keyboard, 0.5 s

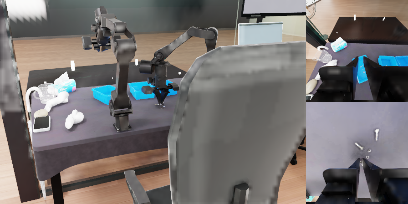R 40 493 1303, 0 100 -1, 92 0 38, 4. L -265 242 1385, -29 64 71, 93 1 37, 12. Camera 521, 0 35 94, 100 0 0

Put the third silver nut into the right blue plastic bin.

R> a5 r41 w106 i2 e8 j4 x4
